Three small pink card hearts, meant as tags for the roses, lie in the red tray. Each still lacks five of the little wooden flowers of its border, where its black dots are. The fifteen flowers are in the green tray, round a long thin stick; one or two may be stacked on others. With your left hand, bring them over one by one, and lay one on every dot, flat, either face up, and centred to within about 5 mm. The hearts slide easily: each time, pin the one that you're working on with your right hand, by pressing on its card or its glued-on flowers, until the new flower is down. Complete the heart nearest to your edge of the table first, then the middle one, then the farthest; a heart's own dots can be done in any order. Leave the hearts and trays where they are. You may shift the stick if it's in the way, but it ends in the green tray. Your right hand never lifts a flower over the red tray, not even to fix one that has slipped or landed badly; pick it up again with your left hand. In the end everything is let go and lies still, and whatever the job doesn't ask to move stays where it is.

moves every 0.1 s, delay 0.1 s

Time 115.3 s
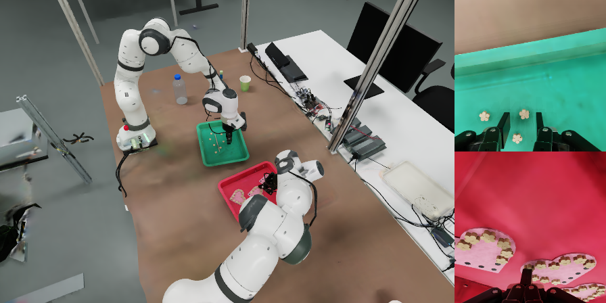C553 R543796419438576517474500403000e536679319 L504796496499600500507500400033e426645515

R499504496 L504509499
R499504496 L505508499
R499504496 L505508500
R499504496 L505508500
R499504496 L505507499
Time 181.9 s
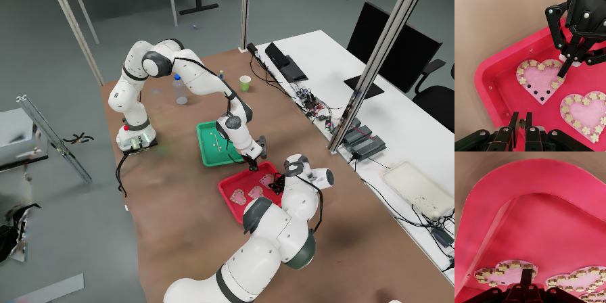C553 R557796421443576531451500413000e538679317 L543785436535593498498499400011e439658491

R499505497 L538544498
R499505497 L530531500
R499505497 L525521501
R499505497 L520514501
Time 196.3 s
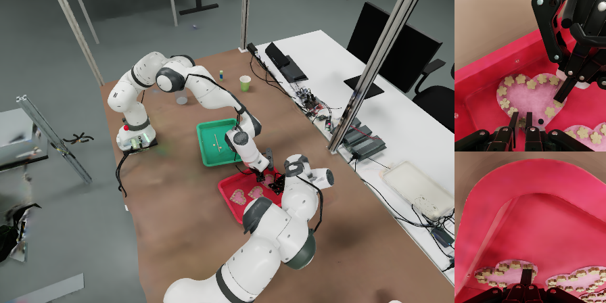C553 R557796421443576531451500413000e538679317 L550798432537593500499500400020e447671488

R499505497 L498498501
R499505497 L499498501
R499505497 L500498501
R499505497
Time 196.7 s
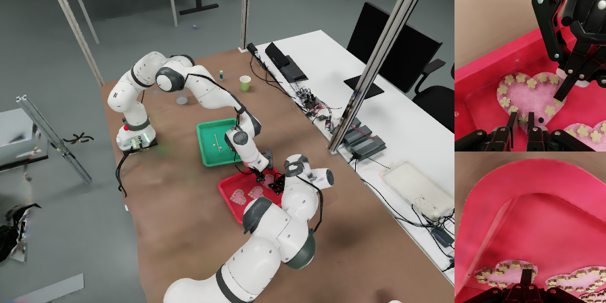C553 R557796421443576531451500413000e538679317 L550797432537593500499500400016e447671488

R499505497
R499505497
R499505497
R499505497
R499505497 L497495500
R499505497 L495489500
R499505497 L485475505499499502500
R499505497 L475463510499497504500
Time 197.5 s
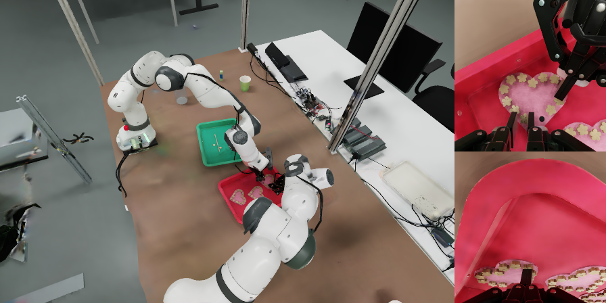C553 R557796421443576531451500413000e538679317 L549795432537593500499500400016e445668489

R499505497 L459460524499496507500
R499505497 L446462538500495509500
R499505497 L434475554500495511517
R499505497 L427486564500495512517
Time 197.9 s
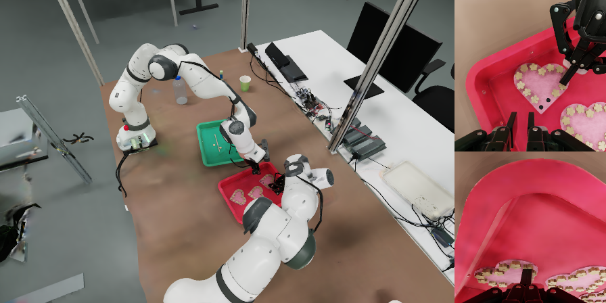C553 R557796421443576531451500413000e538679317 L539785439533594499505498400019e439657495

R499505497 L423494569500495512514
R499505497 L423496568499495512505
R499505497 L424495565498495511500
R499505497 L426494563498495510500
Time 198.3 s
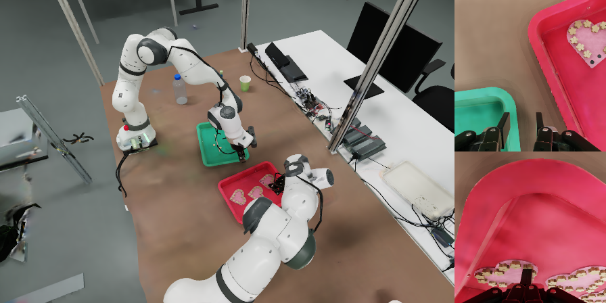C553 R557797421443576531451500413000e538679317 L519785460521598501513499401033e427645503

R499505497 L428492562498496509500
R499505497 L430492562498496509500
R499505497 L436497557498496508500
R499505497 L443502552499497507500
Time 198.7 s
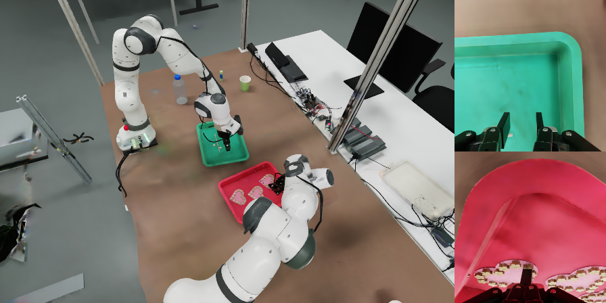C553 R557797421443576531451500413000e538679317 L498785480510600501520499402033e415638507

R499505497 L458512537499498506500
R499505497 L471521523498498505500
R499505497 L487521508498499503500
R499505497 L498519500497500502500
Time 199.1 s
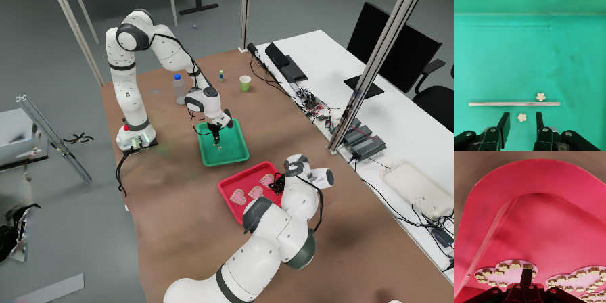C553 R557797421443576531451500413000e538679317 L484790491503600501525501403033e410635509

R499505497 L506514495
R499505497 L509509493
R499505497 L510506493
R499505497 L511503493
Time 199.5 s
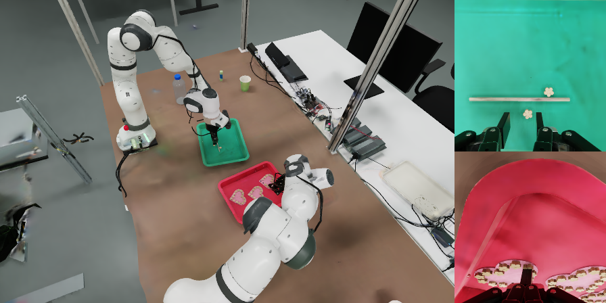C553 R557797421443576531451500413000e538679317 L483793492502600500525500403033e412636510

R499505497 L511502493
R499505497 L512502493
R499505497 L511502494
R499505497 L509503495
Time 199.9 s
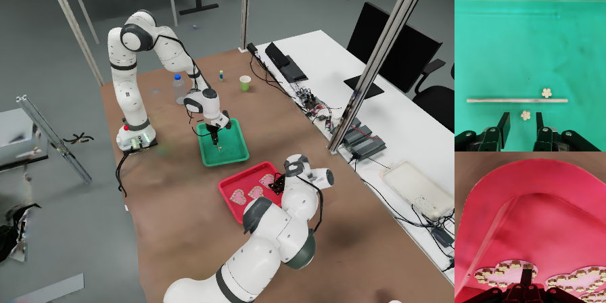C553 R557797421443576531451500413000e538679317 L484793491503600500525499403033e413636510

R499505497 L506503497
R499505497 L503502499
R499505497
R499505497
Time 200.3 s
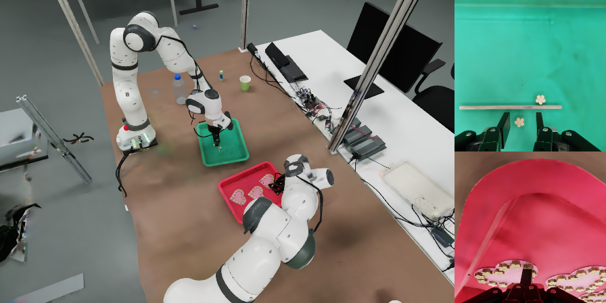C553 R557797421443576531451500413000e538679317 L486794490503600499525498403033e414637511

R499505497 L498498502
R499505497 L498498502
R499505497 L498498502
R499505497 L498498502
R499505497 L498498502
R499505497 L498498502
R499505497 L498498502
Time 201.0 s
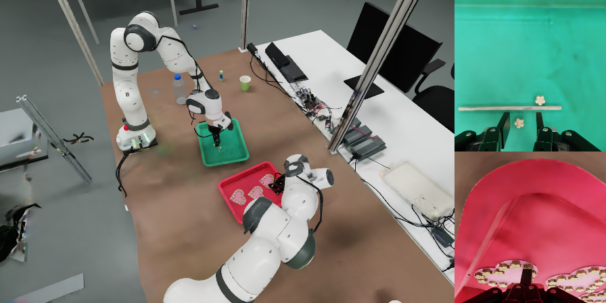C553 R557797421443576531451500413000e538679317 L486794490503600499524498403033e415637511

R499505497 L498498502
R499505497 L498498502
R499505497 L498498502
R499505497 L498498501
R499505497 L497499501
R499505497 L497500501
R499505497 L497500501
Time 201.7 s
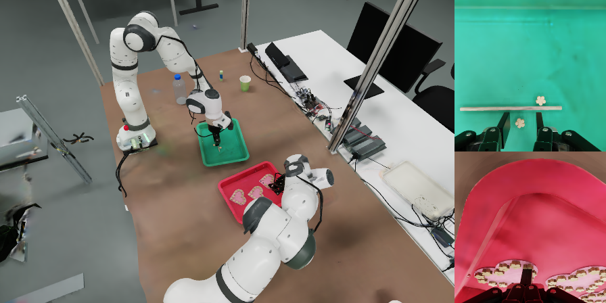C553 R557797421443576531451500413000e538679317 L486793490503600499524498403033e414637511

R499505497
R499505497
R499505497 L498503500
R499505497 L496505501500500501500
R499505497 L494508501501500502500
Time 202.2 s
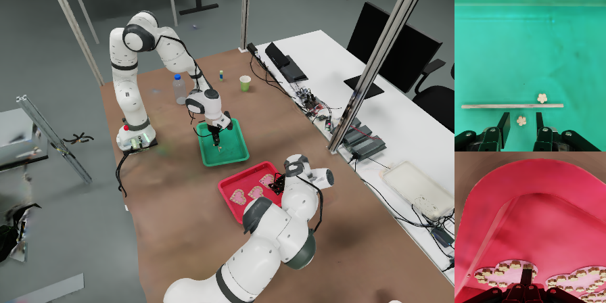C553 R557797421443576531451500413000e538679317 L485794491502600499524499403033e414637511

R499505497 L493511501
R499505497 L494511500500500502500
R499505497 L495512498
R499505497 L498512496
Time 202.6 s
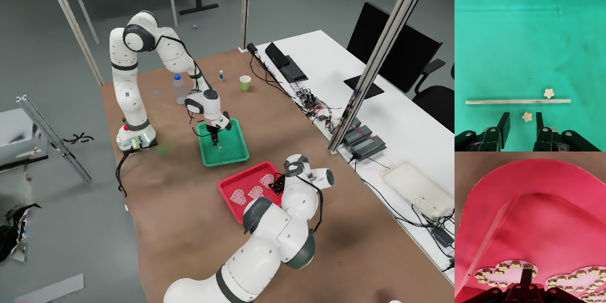C553 R557797421443576531451500413000e538679317 L482795492501600500523500403033e414637511

R499505497 L500512495
R499505497 L502512494
R499505497 L503512493
R499505497 L504511493
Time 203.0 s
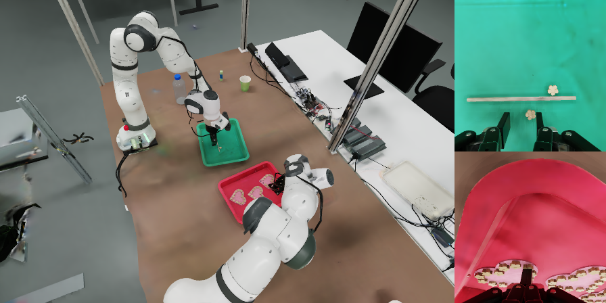C553 R557797421443576531451500413000e538679317 L481796493500600501523501403033e415637511

R499505497 L505509492
R499505497 L505508492
R499505497 L506508492
R499505497 L506508492
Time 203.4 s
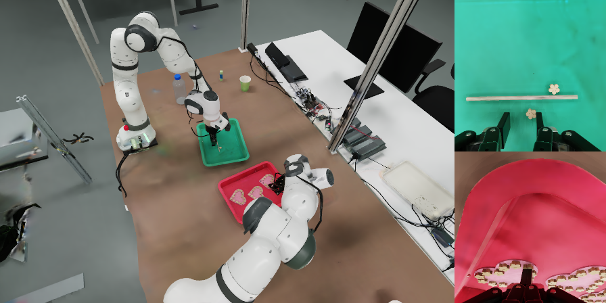C553 R557797421443576531451500413000e538679317 L481797493499600501523501403033e415638511

R499505497 L506507493
R499505497 L506505495
R499505497 L505503497
R499505497 L504501499
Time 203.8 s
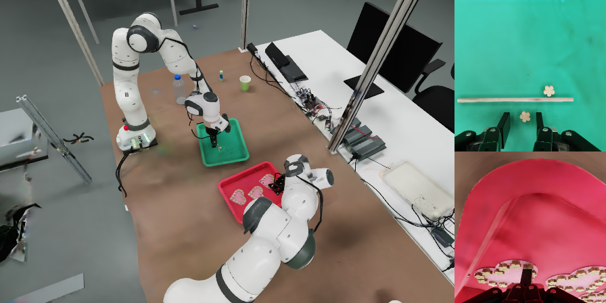C553 R557797421443576531451500413000e538679317 L482799491500600499524499403033e417639512

R499505497 L502500500
R499505497
R499505497
R499505497 L499498501
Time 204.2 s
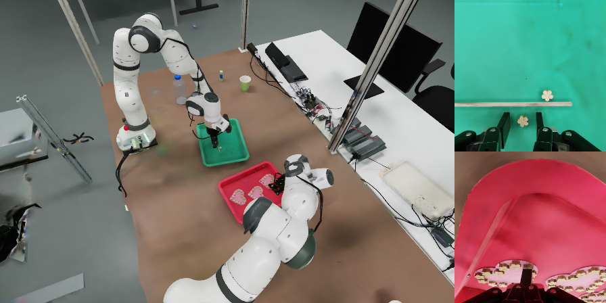C553 R557797421443576531451500413000e538679317 L483799491500600499524499403033e418639512

R499505497 L499498501
R499505497 L499498501
R499505497 L499498501
R499505497 L499498501
R499505497 L499498501
R499505497 L499498501
R499505497 L499498501
R499505497 L499498501
R499505497 L499498501
R499505497
R499505497
R499505497 L498500500
R499505497 L498500500
R499505497 L497500500
R499505497 L497500500501500501467
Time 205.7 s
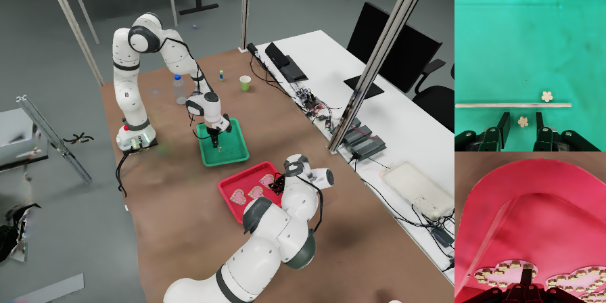C553 R557797421443576531451500413000e538679317 L483798491501600499524499403033e418639512

R499505497 L497500500501500501467
R499505497 L498500500501500501470
R499505497 L499500500501500501480
R499505497 L499500500500500501489
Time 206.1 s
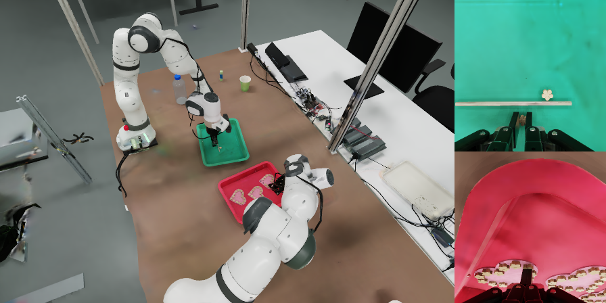C553 R557797421443576531451500413000e538679317 L482799491500600500524500403011e418639512

R499505497 L500500500500500500489
R499505497 L501500500500500500489
R499505497
R499505497
R499505497
R499505497
R499505497 L501493500
R499505497 L501486500
R499505497 L507469494501505498490
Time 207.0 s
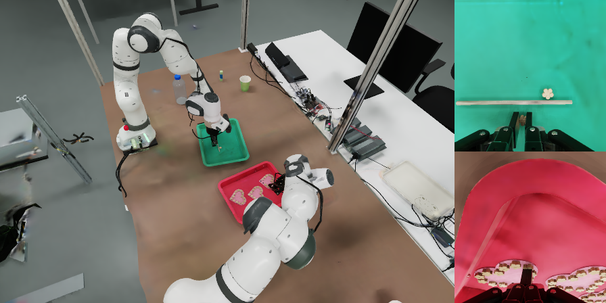C553 R557797421443576531451500413000e538679317 L482798491499600500524500403011e416638511

R499505497 L512455489502510496490
R499505497 L526455476503516494490
R499505497 L537460465503519492490
R499505497 L551475449503521491490
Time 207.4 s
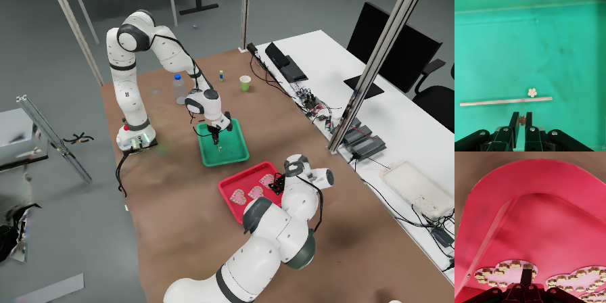C553 R557797421444576531451500413000e538679317 L488786485505600503513502401011e411635507

R499505497 L561489438504524491490
R499505497 L568500431504525492490
R499505497 L572509427503524492490
R499505497 L576515427502524493490
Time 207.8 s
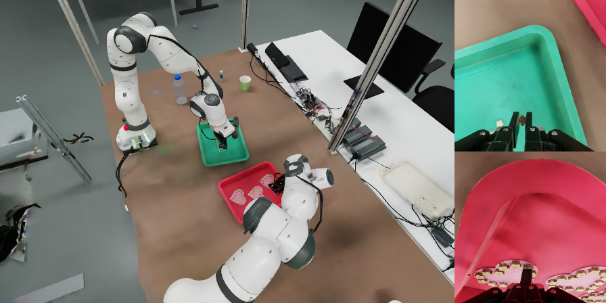C553 R557797421443576531451500413000e538679317 L504778466518598506487508401011e414637503

R499505497 L578519428502524493490
R499505497 L579520429503523493490
R499505497 L580520428503523492490
R499505497 L578526433503522493490
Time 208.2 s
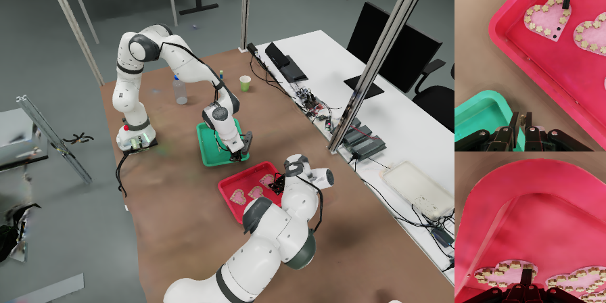C553 R557797421443576531451500413000e538679317 L523778445529596504466514407011e428647499

R499505497 L577533438504521493490
R499505497 L567544454503518495490
R499505497 L558553467503515496490
R499505497 L544553482502510498490
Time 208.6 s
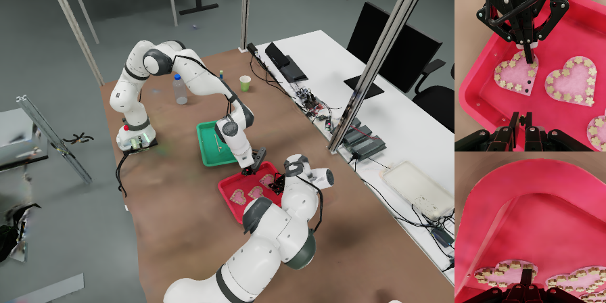C553 R557797421444576531451500413000e538679317 L540784429536593501451520415011e440659493

R499505497 L535548491501507499490
R499505497 L526537495500504499490
R499505497 L521527496500503499490
R499505497 L516519496499503499490
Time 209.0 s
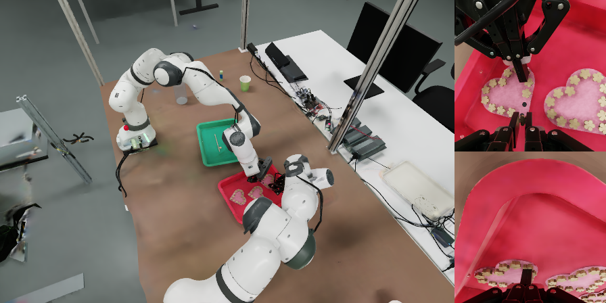C553 R557797421444576531451500413000e538679317 L546793428536593501448521417011e446668490

R499505497 L512515496499503499490
R499505497 L510513497500503499490
R499505497 L508513498500503499490
R499505497 L507514499500503499490
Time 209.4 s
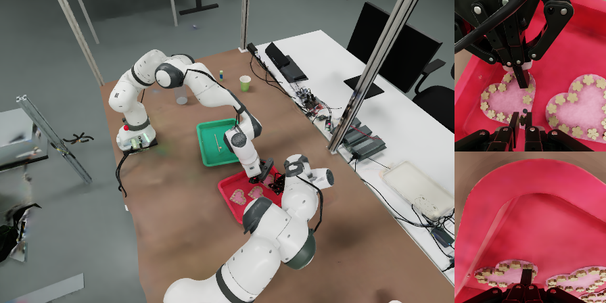C553 R557797421444576531451500413000e538679317 L548793427537593501448521417011e447670490

R499505497 L507515499
R499505497 L506514499
R499505497 L505510498
R499505497 L504505498
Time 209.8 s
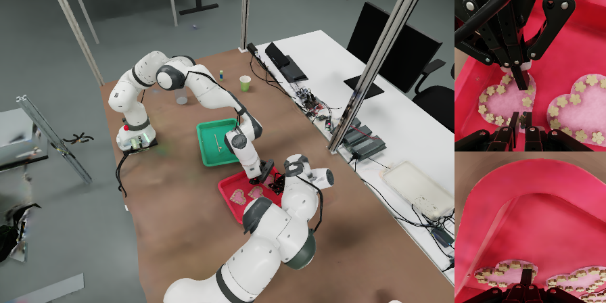C553 R557797421444576531451500413000e538679317 L549797427537593501446522418011e448672489

R499505497 L502500498
R499505497 L501497499
R499505497 L499498500
R499505497 L498499500
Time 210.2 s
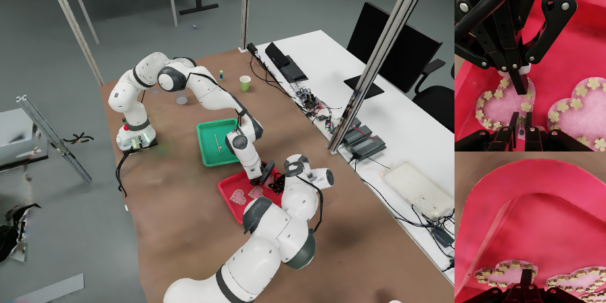C553 R557797421444576531451500413000e538679317 L550797426537593500446522419011e449673489

R499505497 L498499501
R499505497 L498499501
R499505497 L498499501
R499505497 L498499501
R499505497 L498499501
R499505497 L498499501
R499505497 L498499501
R499505497 L498499501
R499505497 L498499501
R499505497 L498499501
R499505497 L498499501
R499505497 L498499501
R499505497 L498499501500500501514
R499505497 L498499501500500501505
R499505497 L498499501500500501505
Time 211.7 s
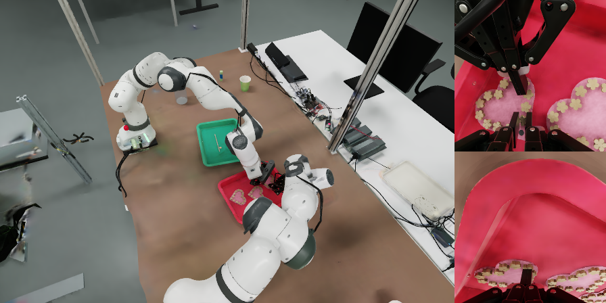C553 R557797421444576531451500413000e538679317 L550797426537593500446522419019e449673489

R499505497 L498499501
R499505497 L498499501
R499505497 L499499501
R499505497
R499505497
R499505497
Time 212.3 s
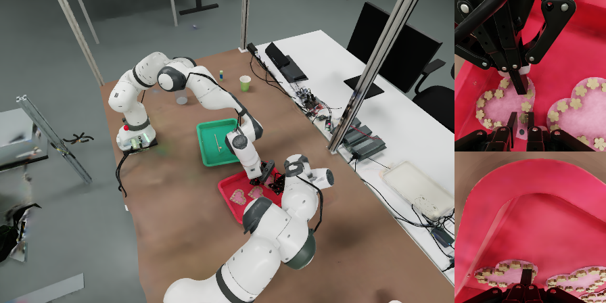C553 R557797421444576531451500413000e538679317 L550797427537593500446522419015e449673489

R499505497
R499505497
R499505497 L496494501500499500500
R499505497 L494487501500498501500
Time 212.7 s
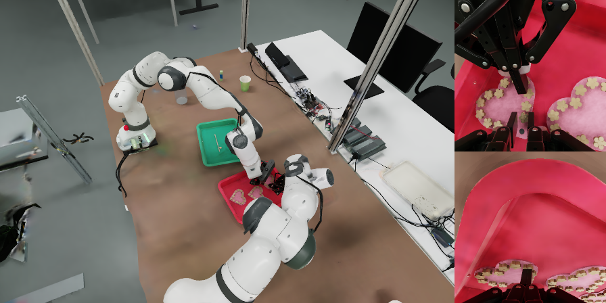C553 R557797421444576531451500413000e538679317 L549797426537593500446521419015e448672490

R499505497 L483473508499493503500
R499505497 L473461515498488504500
R499505497 L460461534497483506517
R499505497 L449465551497479507517
